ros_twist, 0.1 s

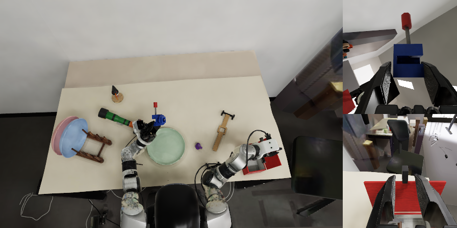R 254 -439 165, 10 -93 -35, -99 -11 0, 26. L 367 67 227, 42 -57 71, -37 61 70, 41. Camera 29 24 1023, 43 -3 -90, -3 -100 1

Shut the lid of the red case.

right_twist: {linear: {x: 0.005, y: -0.043, z: -0.014}, angular: {x: 0.00, y: 0.00, z: 0.00}}
right_gripper: {position: 0.026}
left_twist: {linear: {x: 0.000, y: 0.000, z: 0.000}, angular: {x: 0.00, y: 0.00, z: 0.00}}
left_gripper: {position: 0.000}
